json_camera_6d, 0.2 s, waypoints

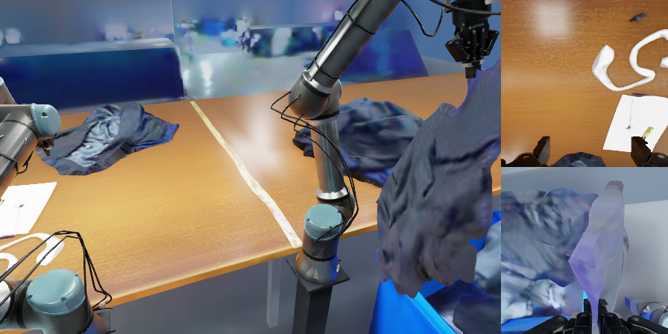R 531 -226 780, 22 93 28, -94 28 -20, 10. L -663 -33 989, -17 55 82, -93 18 -31, 88. Camera 878, 0 -88 -48
{"right": {"position": [0.531, -0.226, 0.780], "rotation": [0.266, 0.216, -0.939, -0.938, 0.284, -0.201], "gripper": 0.010}, "left": {"position": [-0.663, -0.033, 0.989], "rotation": [0.316, 0.816, -0.484, -0.934, 0.176, -0.312], "gripper": 0.088}}

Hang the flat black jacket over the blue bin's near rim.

{"right": {"position": [0.531, -0.209, 0.796], "rotation": [0.275, 0.216, -0.937, -0.937, 0.281, -0.210], "gripper": 0.000}, "left": {"position": [-0.663, -0.033, 0.989], "rotation": [0.316, 0.816, -0.484, -0.934, 0.176, -0.312], "gripper": 0.088}}
